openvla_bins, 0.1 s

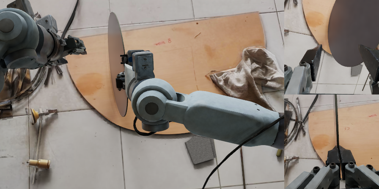R -43 -60 1106, -23 -25 94, 97 -12 20, 3. L -170 -96 1026, 23 5 97, 90 -39 -19, 55. Camera 1331, 0 -31 -95

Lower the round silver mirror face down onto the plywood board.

129 126 128 127 128 130 0 124 132 128 129 128 128 138
